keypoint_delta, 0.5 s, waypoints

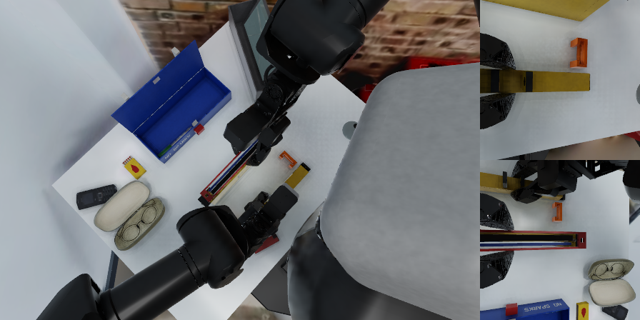R 8 692 143, -31 89 -32, -73 0 68, 29. L 93 834 44, 35 87 36, 72 0 -69, 30. Camera 854, 0 98 19, 100 0 0

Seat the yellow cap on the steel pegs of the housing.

R499511500497499505506500496 L500500500479500520522500479
